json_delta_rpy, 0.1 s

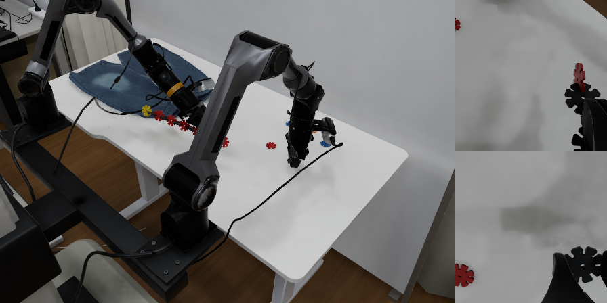R 386 -303 58, -2 4 -100, -75 -67 -1, 31. L 265 -93 119, 5 -82 -57, -84 -35 42, 2. Camera -344 -717 794, 56 51 -66, 67 -74 0

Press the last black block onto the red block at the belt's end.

{"right": {"position": {"x": -28.7, "y": 15.1, "z": 3.9}, "rotation": {"roll": 1.9, "pitch": 1.7, "yaw": -7.1}, "grip": 0.00}, "left": {"position": {"x": -6.0, "y": -1.0, "z": 1.5}, "rotation": {"roll": 1.6, "pitch": -4.1, "yaw": -3.5}, "grip": 0.00}}
